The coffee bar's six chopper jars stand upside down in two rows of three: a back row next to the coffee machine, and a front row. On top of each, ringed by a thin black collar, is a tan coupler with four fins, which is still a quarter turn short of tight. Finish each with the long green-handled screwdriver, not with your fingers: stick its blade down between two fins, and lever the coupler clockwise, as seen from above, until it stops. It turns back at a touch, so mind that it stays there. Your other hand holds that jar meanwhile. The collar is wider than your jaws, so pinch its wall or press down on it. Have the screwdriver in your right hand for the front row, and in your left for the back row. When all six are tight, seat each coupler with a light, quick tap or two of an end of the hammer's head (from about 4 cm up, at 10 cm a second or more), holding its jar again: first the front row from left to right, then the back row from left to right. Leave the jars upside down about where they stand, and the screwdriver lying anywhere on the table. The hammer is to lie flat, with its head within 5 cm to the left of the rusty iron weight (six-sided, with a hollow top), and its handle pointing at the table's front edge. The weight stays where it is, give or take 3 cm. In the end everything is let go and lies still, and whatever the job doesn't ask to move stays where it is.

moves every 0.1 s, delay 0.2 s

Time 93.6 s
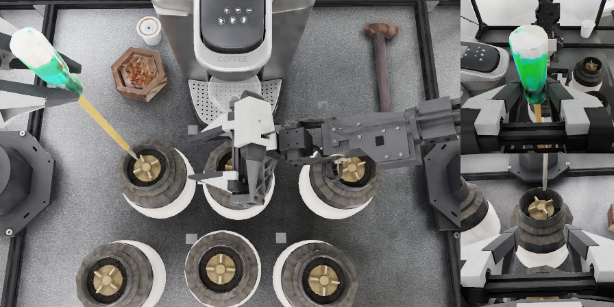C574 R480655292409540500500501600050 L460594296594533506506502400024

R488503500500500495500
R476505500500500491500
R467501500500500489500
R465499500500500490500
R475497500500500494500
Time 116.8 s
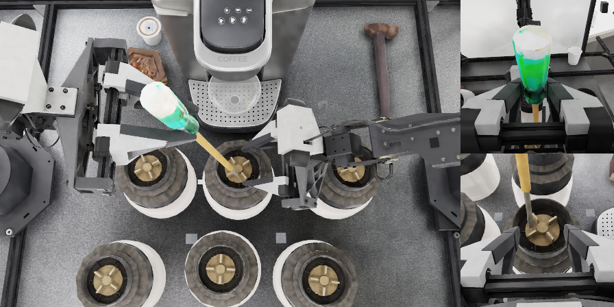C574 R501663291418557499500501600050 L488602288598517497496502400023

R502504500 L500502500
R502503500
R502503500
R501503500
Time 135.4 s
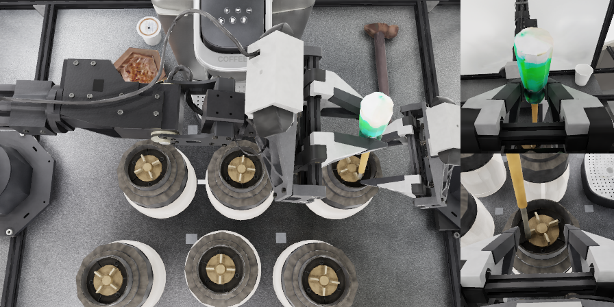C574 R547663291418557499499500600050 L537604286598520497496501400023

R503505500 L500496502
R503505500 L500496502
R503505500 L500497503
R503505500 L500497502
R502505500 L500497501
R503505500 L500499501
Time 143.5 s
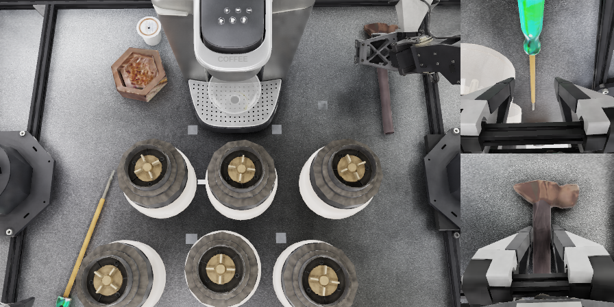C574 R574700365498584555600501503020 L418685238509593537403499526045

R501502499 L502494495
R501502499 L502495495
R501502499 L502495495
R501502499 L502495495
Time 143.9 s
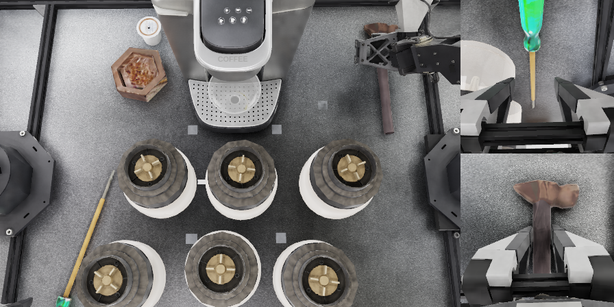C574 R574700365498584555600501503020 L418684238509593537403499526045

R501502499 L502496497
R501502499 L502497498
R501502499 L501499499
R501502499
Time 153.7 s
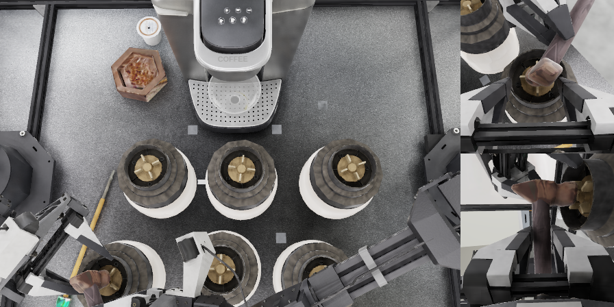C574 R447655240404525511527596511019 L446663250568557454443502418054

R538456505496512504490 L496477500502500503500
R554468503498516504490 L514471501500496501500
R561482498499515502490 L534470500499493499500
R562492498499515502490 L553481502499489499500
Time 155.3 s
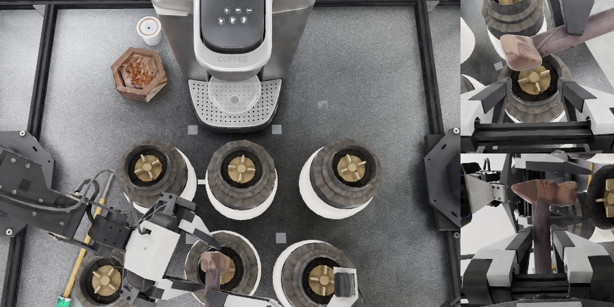C574 R489646244416521551523597497019 L489661253575560473464502407054

R501498501 L500495501
L499495501
L499496501
L499496500
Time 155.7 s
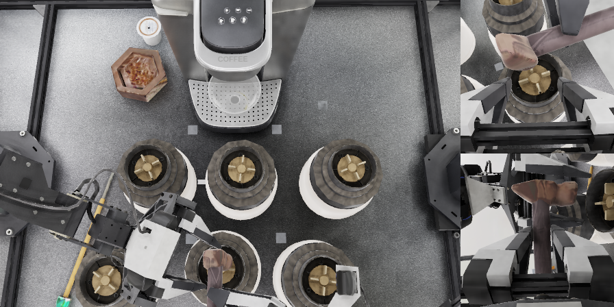C574 R489646245416521551523597497019 L489661253575560473465502406054

L500497500
L500498500
hold
hold
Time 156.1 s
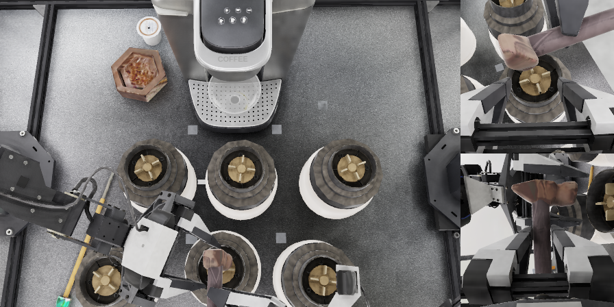C574 R489646245416521551523597498019 L489660253576559472465502406054

hold
R496501501 L501506500
R491502502 L501512500
R491502502 L500518500
R493501502 L499520501
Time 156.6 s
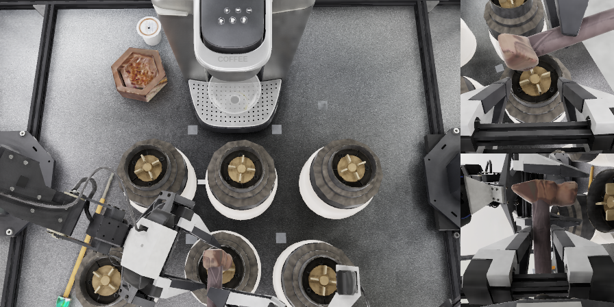C574 R489646245416521551522597498019 L489660253576559472465502407054

R494502501 L499515501
R495502501 L499510500
R495519501 L498510501501500503500
R495536501 L498511501501500503500
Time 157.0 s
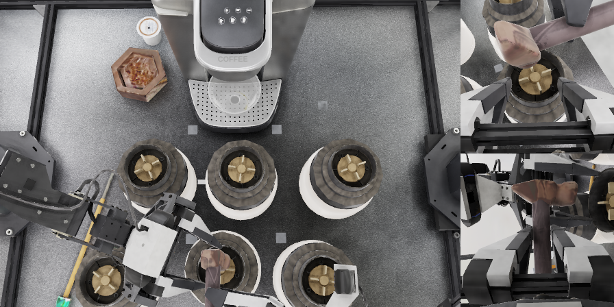C574 R489646245416520550522597497019 L489663253577557472465502406054

R500551501 L498511501501500503500
R507559502502500498490 L498511501501500503500
R511518501502500497490 L498509501501500503500
R513475501502500497490 L497510501501500503500
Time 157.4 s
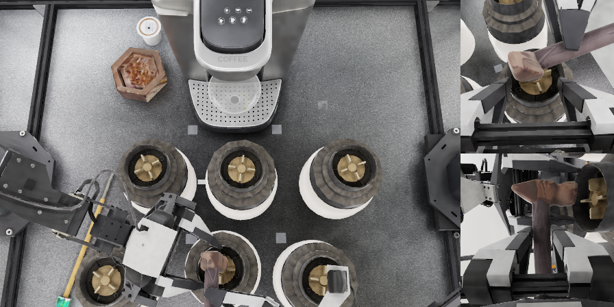C574 R488654245416519550520598496019 L489663253577557472465502406054

R511464501500501497490 L498509501501500503500
R506458501 L498509501501500503500
R521468497498498502490 L498494501501500503500
R537473494498495504490 L498479501501500503500
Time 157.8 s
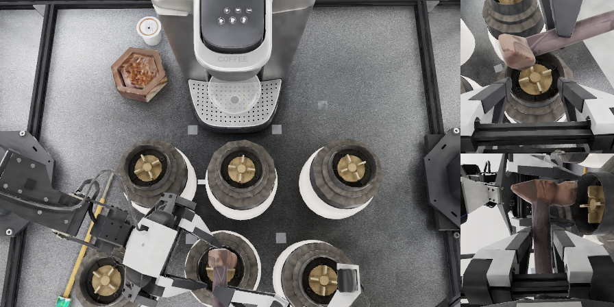C574 R491648245416520551523597499019 L489663253577557472465502406054

R551484490498492505490 L514472498501499502500
R556494488499491506490 L532467495
R556502491500491506490 L549477493500497498500
R555505494500491505490 L559488492499496499500
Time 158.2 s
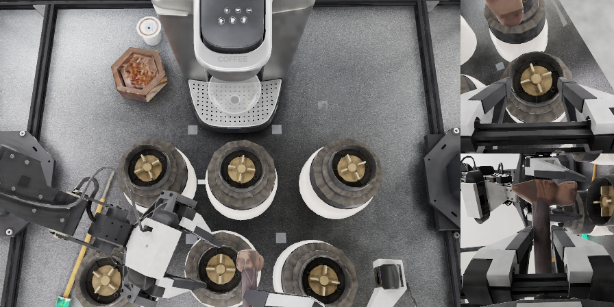C574 R506640243411516544516599496019 L492657253575561473465502406054

R550509496501492505490 L565494492500497499500
R545513496501493504490 L566494491499497499500
R538517496502494503490 L563495492499497498500
R533520498502495503490 L560496492499498498500
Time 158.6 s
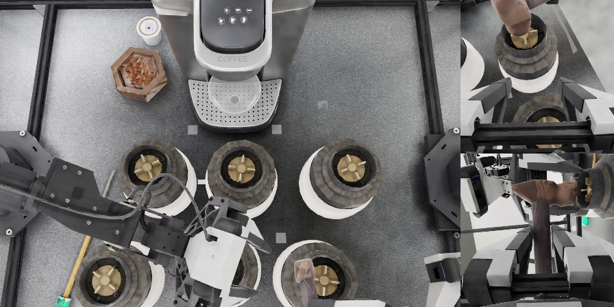C574 R524641241406510534509599495019 L513657250576561477469502405054

R521516499502497502490 L539504494
R510511502 L521509497
R503507503 L509503498
R501506503503501499490 L506494497499500497500
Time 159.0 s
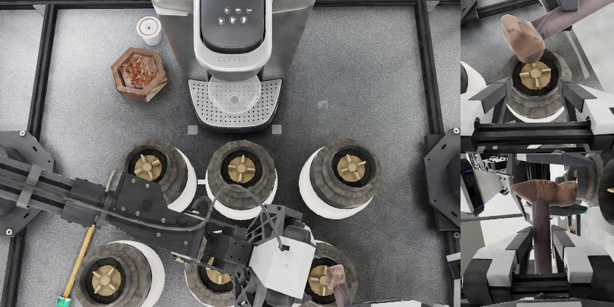C574 R532644239404507528506600495019 L527662249576562478471502404054

R501507503503501499490 L504490498
R500507503503501499490 L503490498
R500506501 L503489498
R500506501 L503489498
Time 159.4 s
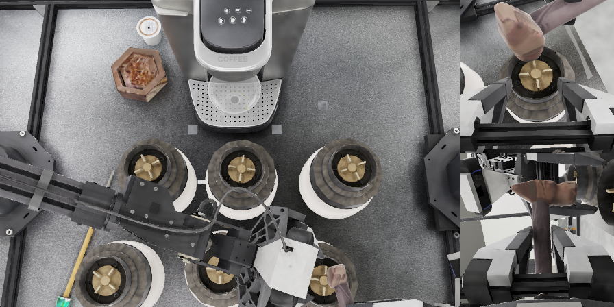C574 R532644239404507529506600495019 L528663249576562478471502404054

R500505501 L503490498
R500504501 L502492498
R500502500 L501494498
L500496499
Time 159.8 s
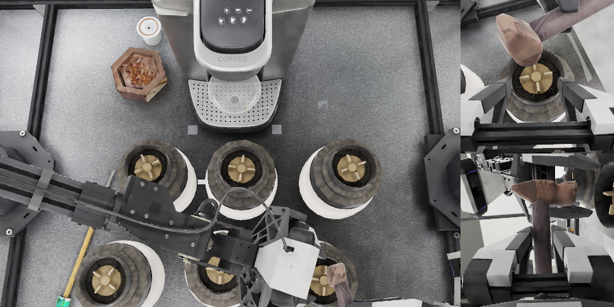C574 R532645240405507529506600497019 L529662249576561478471502404054

L500496499
L500497499
L500497499
L500497499
L499498499
L499498500
hold
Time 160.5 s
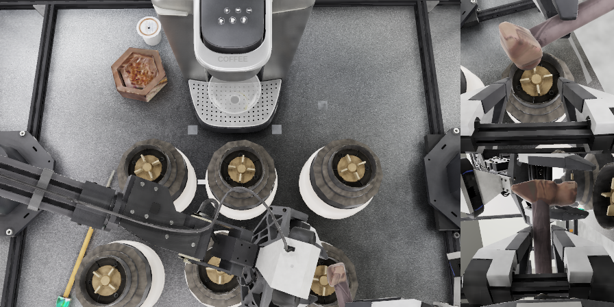C574 R532646240405507529507600498019 L529661249577560478471502404054

hold
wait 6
R495498501 L499507499
R490496503 L498513499
R491497502 L497518500
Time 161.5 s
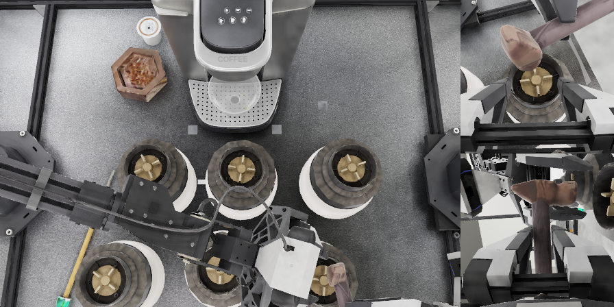C574 R532646240405507529507600498019 L529660249577559478471502404054

R494497501 L496522500
R498496498 L497520500
R499496497 L498517499
R499513497 L498514499
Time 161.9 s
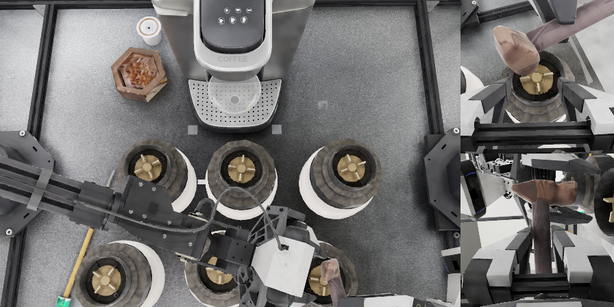C574 R530646241405507530507600499019 L528662249578558478471502404054

R499529498 L498514499
R504542498 L499513499
R509547499 L499512499
R512506500 L499510499
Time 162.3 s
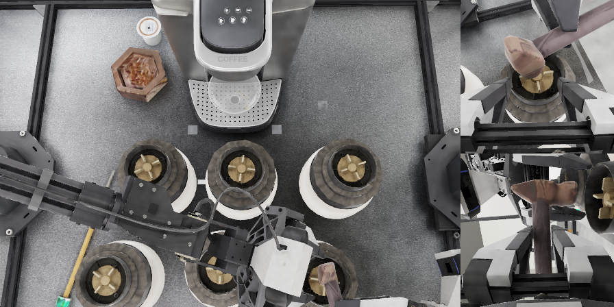C574 R530653240405507530506600496019 L528663249578558478471502404054

R515467499 L499510500
R513458500 L498510500
R507458500497500500490 L498510500
R502475500497501500490 L499495500
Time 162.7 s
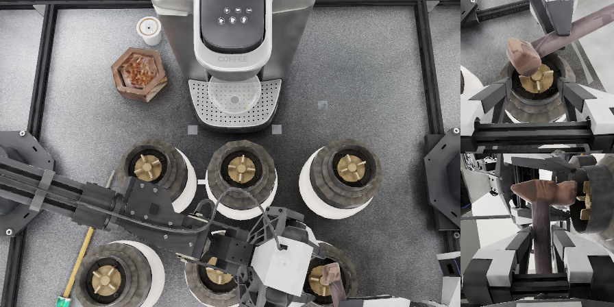C574 R533650240405507529507600500019 L528663249579558478471502404054

R502487499497500501490 L499481500
R501494499 L487474507
R501495499 L477465514500499499500
R483489510497500500490 L463470524500497498500
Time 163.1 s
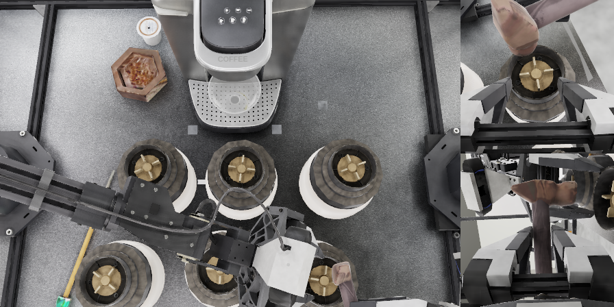C574 R534645240405507530507600499019 L527663249576561478471501404054

R464484522497501499490 L454482532500496498500
R449483533497502498490 L450490537500496498500
R444485537498503498490 L450492539500495498500
R444489534498502498490 L449494539500494499500
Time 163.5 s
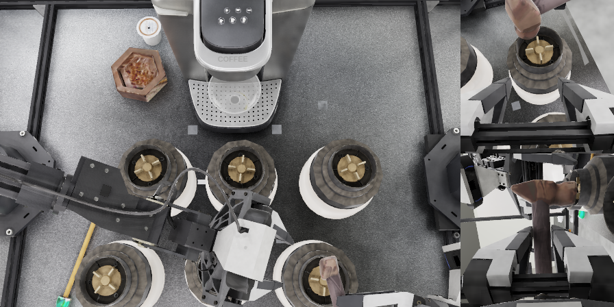C574 R524642246405510531509600498019 L511656257577561480473502404054

R445492530498502499490 L449496538500494499500
R444494531498501499490 L449498538500494499500
R444497530499501498490 L449499538500494499500
R443499531 L449501538500493500500
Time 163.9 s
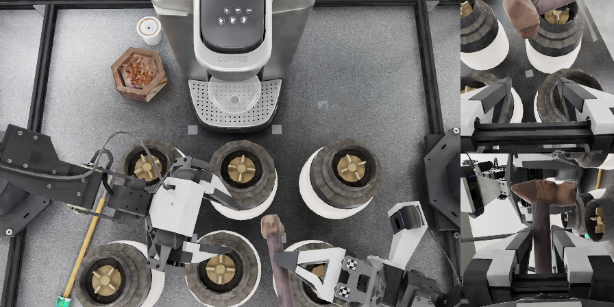C574 R505640258407513534512599495019 L493654269579560485479502402054

R444499531499499498490 L449502537500492500500
R445498530 L449503536500491501500
R446497530499499499490 L448505537500490502500
R451499527499499499490 L451508535500490502500
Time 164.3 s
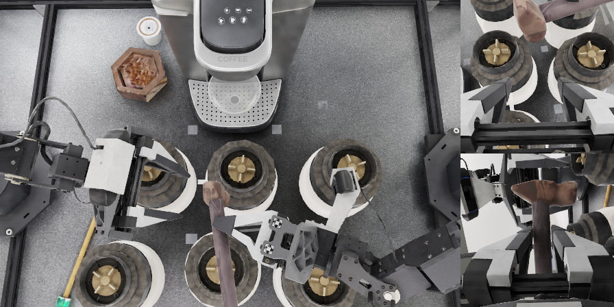C574 R489640268407516534515599494019 L477653279581558490486502401054

R455500525 L455511533500490502500
R460501521499499499490 L471520521500493502500
R463502519 L486526511500496502500
R466502518498499500490 L496520504
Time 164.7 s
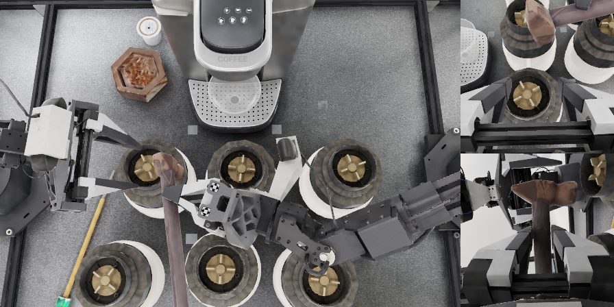C574 R471643279408519533518598493019 L459654291582557500499502400054

R466502518 L500512503
R478498512 L501508502
R489494506 L501507502
R496490501 L500507503501499503500
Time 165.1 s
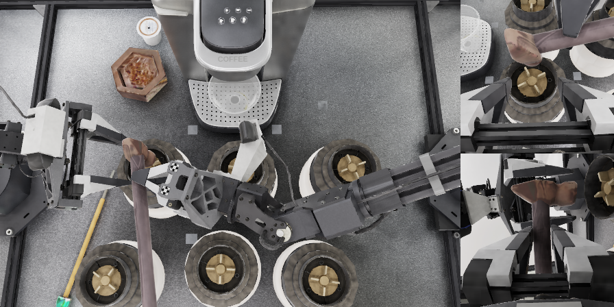C574 R461646284408521533520598493019 L458658292582557500499502400054

R497490498 L501507502500499503500
R497491498 L501506502
R497491498 L501503501
R498492499
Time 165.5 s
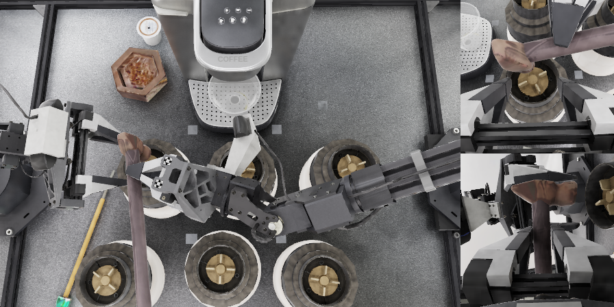C574 R460646286408521533519598493019 L458659292581559501500502400054

R499495499
R500496500
R500497500
R501497500
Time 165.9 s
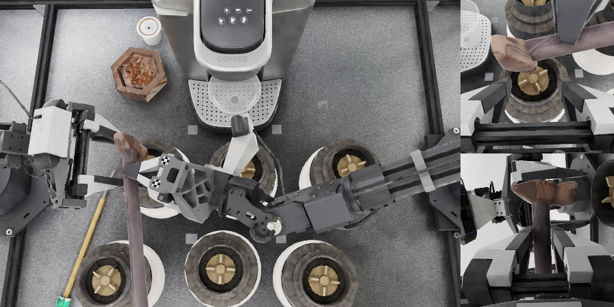C574 R459645285408520533518598492019 L458660292581559501500501400054

R501497500
R497500500 L501505501
R493501499 L502512503
R493501499 L500517503
R496505500 L498519502
R498506499 L497514500
R499505500 L497509500
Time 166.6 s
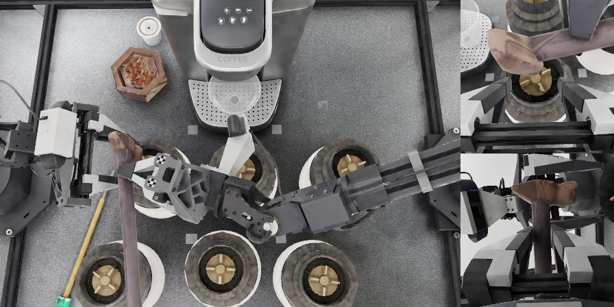C574 R458643285407519532517598491019 L459663293581559501500502400054

R499523500 L496509500
R499541500 L496509500
R505553502 L496509500
R511559505502500497490 L496509500
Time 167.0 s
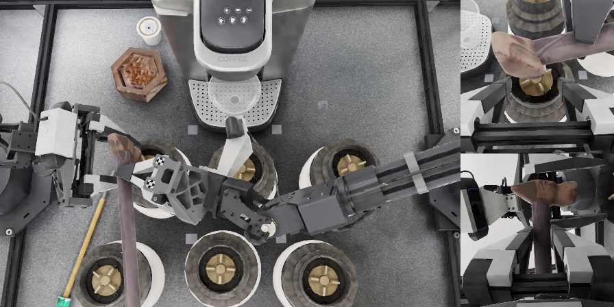C574 R457647285407518532515598490019 L459663293582557501500501400054

R514517506503500497490 L496509499
R515475508502501497490 L496509499
R513462509499502497490 L496508499
R509455507 L496507499
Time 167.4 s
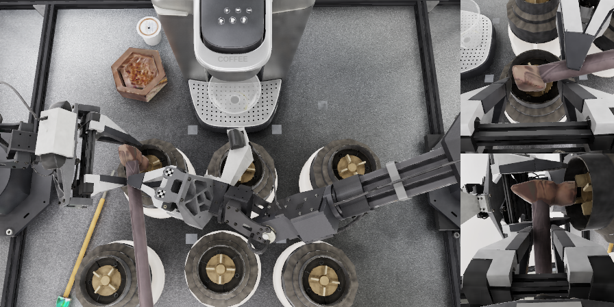C574 R458655284407518532517598493019 L459663293582557501500501400054

R522461504499501501490 L497492499
R537466502 L497477499
R551479500501500500490 L512471498
R556492497 L530466498
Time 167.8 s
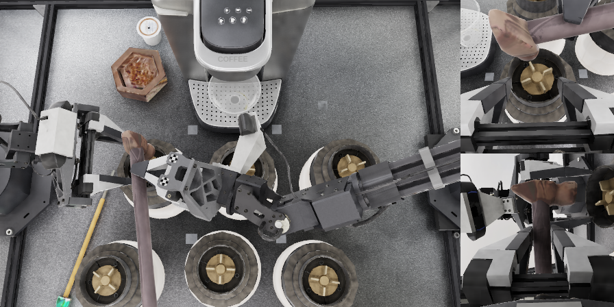C574 R465642287408520533519598492019 L458663293580560501500502400054

R555501494502499499490 L549475498
R554505495502499499490 L559484497
R549509497503500499490 L565488496500500497500
R545512498 L567489495500501496500
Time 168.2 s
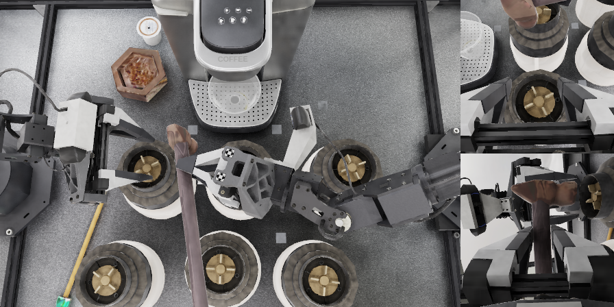C574 R483640286408520533519598493019 L471657294579562502501502400054

R538517499 L564489494500502495500
R533520498502499498490 L560491495500501495500
R521517500502499498490 L540498496499500496500
R511511500 L522503495499501495500
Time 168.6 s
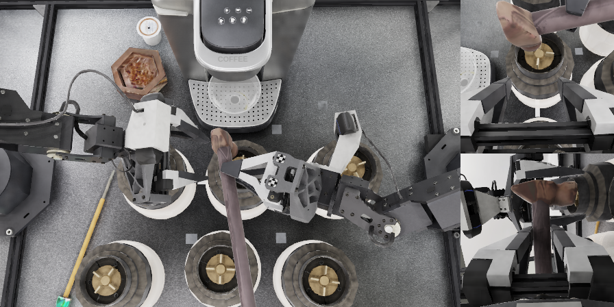C574 R496643285408519534519598494019 L492659293578562502500503400054

R506508501 L510498496499501495500
R505507501 L506491496499501495500
R504506500 L502489497500500497500
R504507500 L501488497500500497500
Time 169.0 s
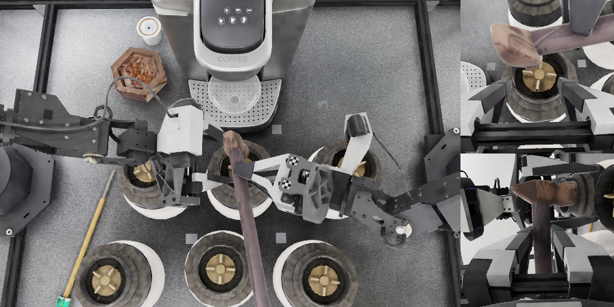C574 R498644285408519533519598494019 L497663293579561501500502400054

R503505500 L502488497500501497500
R502503500 L502488496500501497500
L502487497499500496500
L502488498499500497500
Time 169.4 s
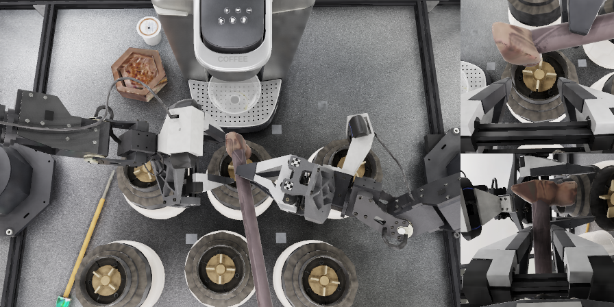C574 R499645285408520533520598495019 L497663293579562501500502400054

L502492499
L501496499
hold
hold
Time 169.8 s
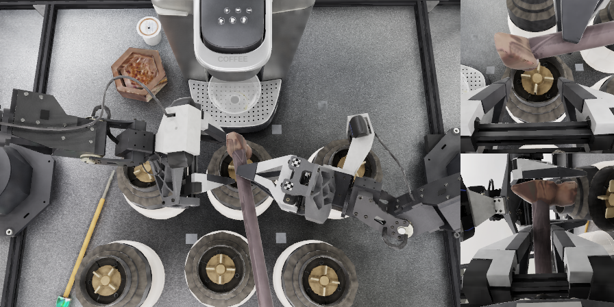C574 R499646285408520533520598496019 L497660293580560501500501400054

hold
hold
hold
R498499500 L501505499
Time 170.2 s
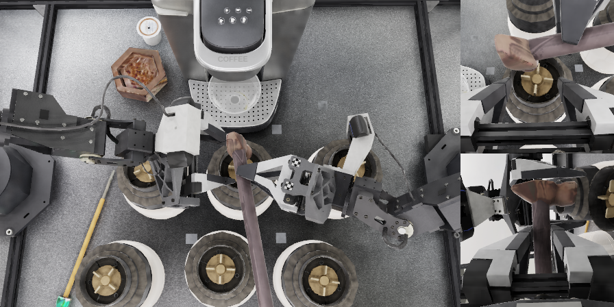C574 R499646285408520533520598496019 L497660292580559501500502400054

R496498501 L501511498
R496498501 L500517498
R496498500 L496523498
R496498501 L495519499
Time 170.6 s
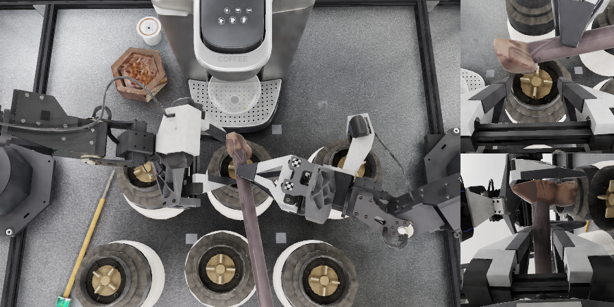C574 R499646285408520533520598496019 L498660292582558501500502400054

R496498501 L496515499
R496515501 L496512500
R496531500 L496511500
R502546501 L496511500
